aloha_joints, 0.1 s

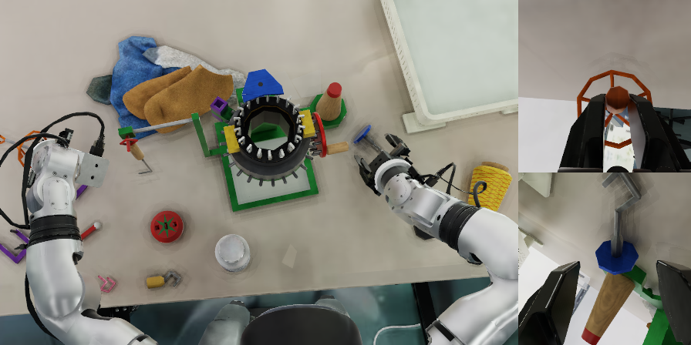R joints -99 -69 120 -9 -98 -16 20, 361 -174 48, 70 8 -71, -57 66 -49, 55. L joints -67 66 -55 46 43 -16 -55, 369 392 70, 37 45 -81, -91 35 -22, 16. Camera 90 39 927, 26 -1 -96, -4 -100 0
[-1.170, 1.151, -0.963, 0.803, 0.753, -0.277, -0.953, 0.19, -1.726, -1.196, 2.101, -0.153, -1.704, -0.273, 0.343, 0.68]

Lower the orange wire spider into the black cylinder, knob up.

[-1.185, 1.227, -0.866, 0.716, 0.629, -0.237, -1.026, 0.00, -1.726, -1.196, 2.101, -0.153, -1.704, -0.273, 0.343, 0.69]
